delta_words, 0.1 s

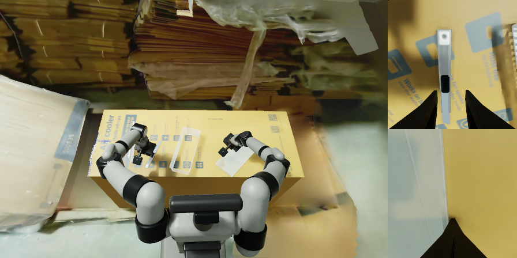R 254 1209 677, -1 98 20, -70 -15 70, 0. L -232 1151 593, 0 100 2, -95 -1 32, 30. Camera 1221, 2 83 55, 100 -2 0

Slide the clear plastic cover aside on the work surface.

R right 20 down 2 near 9 tipnear 1 tipright 2 L right 1 down 6 near 6 tipnear 1 open 1
